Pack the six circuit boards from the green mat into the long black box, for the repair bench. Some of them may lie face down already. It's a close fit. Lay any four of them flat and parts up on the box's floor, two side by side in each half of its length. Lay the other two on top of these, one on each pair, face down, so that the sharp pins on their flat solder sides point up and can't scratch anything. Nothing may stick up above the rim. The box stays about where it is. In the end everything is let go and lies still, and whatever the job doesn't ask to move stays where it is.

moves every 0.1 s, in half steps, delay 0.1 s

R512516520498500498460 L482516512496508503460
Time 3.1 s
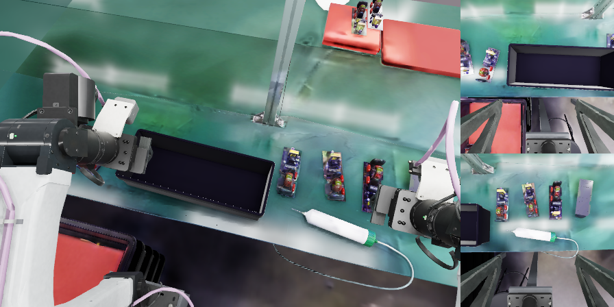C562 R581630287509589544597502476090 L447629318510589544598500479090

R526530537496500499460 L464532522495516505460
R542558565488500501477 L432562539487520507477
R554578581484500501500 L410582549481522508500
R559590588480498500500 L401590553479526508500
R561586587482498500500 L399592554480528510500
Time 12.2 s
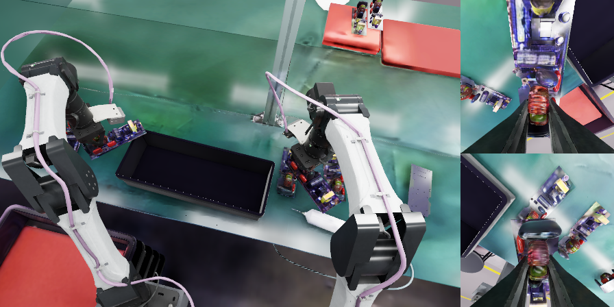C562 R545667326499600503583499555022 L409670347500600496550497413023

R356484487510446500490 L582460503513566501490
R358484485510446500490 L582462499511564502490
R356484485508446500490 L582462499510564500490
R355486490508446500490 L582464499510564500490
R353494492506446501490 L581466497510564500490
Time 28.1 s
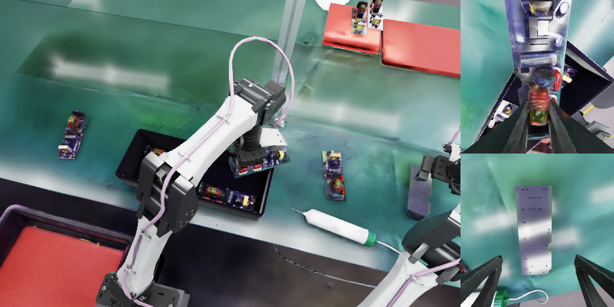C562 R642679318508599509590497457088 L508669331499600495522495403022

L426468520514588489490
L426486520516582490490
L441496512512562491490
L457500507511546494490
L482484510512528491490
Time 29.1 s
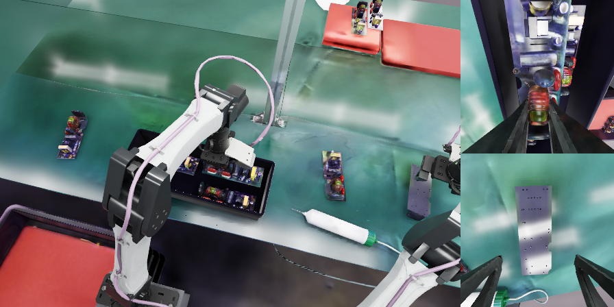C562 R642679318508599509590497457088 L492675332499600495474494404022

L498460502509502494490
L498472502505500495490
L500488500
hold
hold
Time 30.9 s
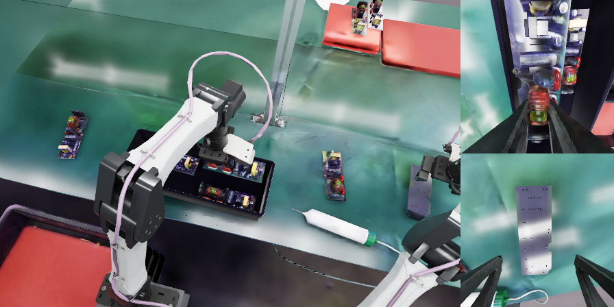C562 R642679318508599509590497457088 L493676335503600499473500404022

L503610522500502498490
L504588518
L503570514502502498490
L502552508
L500544502
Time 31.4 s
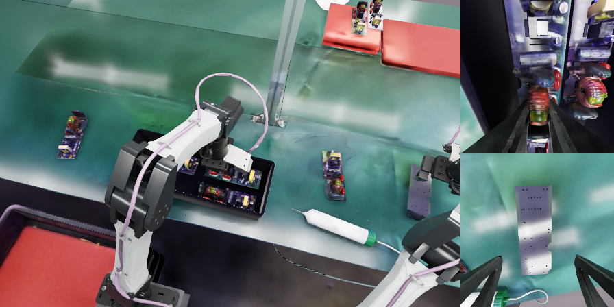C562 R642679318508599509590497457088 L493692337503600498473499404022

L498536498
L495532495498502502490
L495526495
L495524495
L494522493
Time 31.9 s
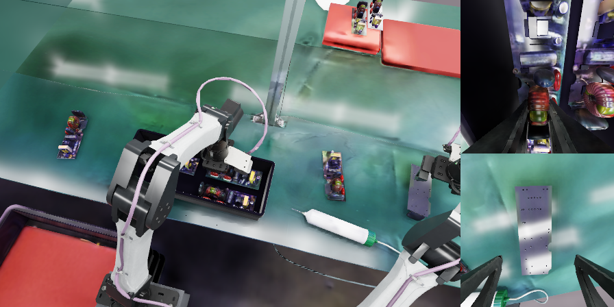C562 R642679318508599509590497457088 L493694337504600499472500404022

L494520493
L494520493
L494520493
L495518495
L497512496
L498504500
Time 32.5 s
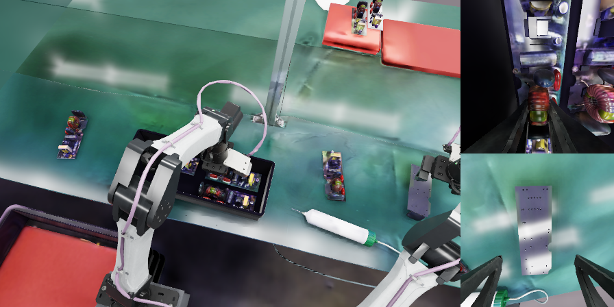C562 R642679318508599509590497457088 L492697336503600497472498404022

hold
hold
L498500500500500500514
L498500500500500500508
L498500500500500500507
hold
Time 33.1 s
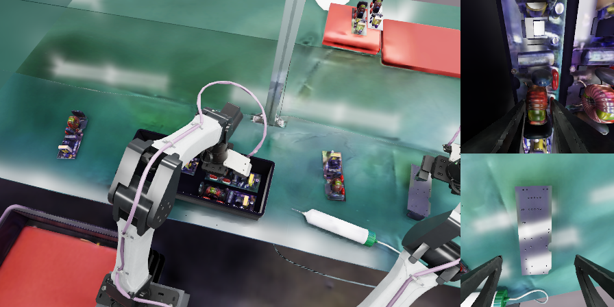C562 R642679318508599509590497457088 L492697336503600497472498404030

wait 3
L495484497498500502500
L492466489495500503500
L491426488495500503500
L492388489
L476372503500490498500
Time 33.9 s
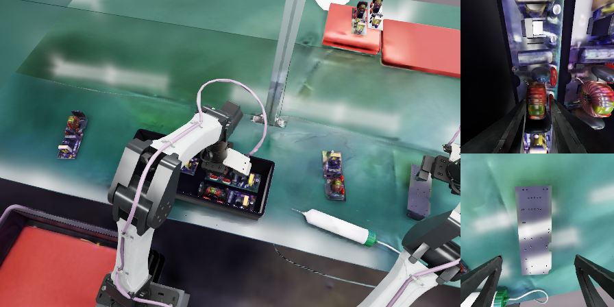C562 R642679318508599509590497457088 L492692336502600495471496404030

L459368511505480493500
L414398520506462489500
L386428530507450482500
L368456534504440481518
L364474533504438479518
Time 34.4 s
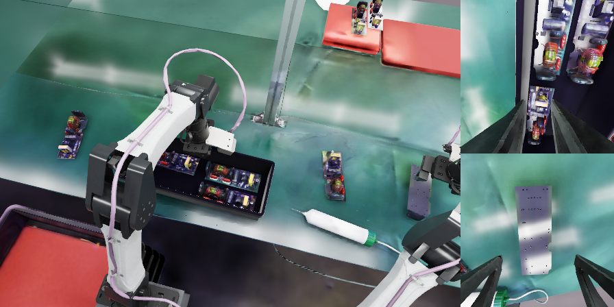C562 R642679318508599509590497457088 L474677344508600502494502400038

L370478535506438478510
L377474538507438476500
L378468544509436476500
L379468546509436476500
L379470554512436477500
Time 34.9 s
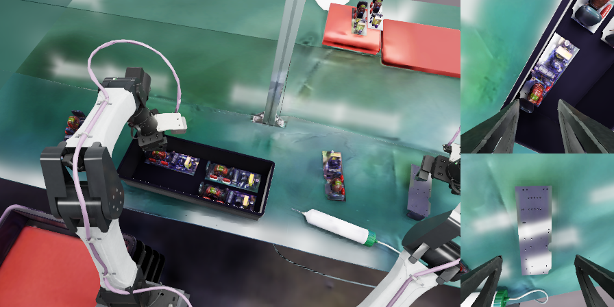C562 R642679318508599509590497457088 L443677352516598509536503407047

L377480558512436477500
L377492556512436479500
L375496557512434481500
L373490559517434482500
L372486562519434484500
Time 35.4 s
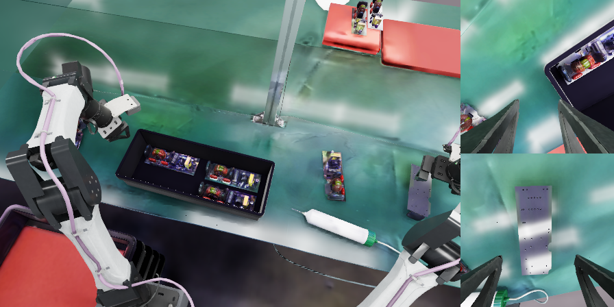C562 R642679318508599509590497457088 L413676361517596524572505431047

L370486562519434484500
L368488560519432484500
L368492562519432484500
L368498560519432486500
L375510557520438488500
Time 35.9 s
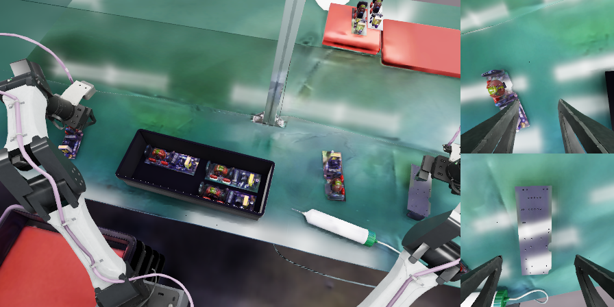C562 R642679318508599509590497457088 L383675372507591541594507467047

L382522553518442490500
L413526543514456491500
L436522534511468494500
L471510518507480494500
L492498510504488497500
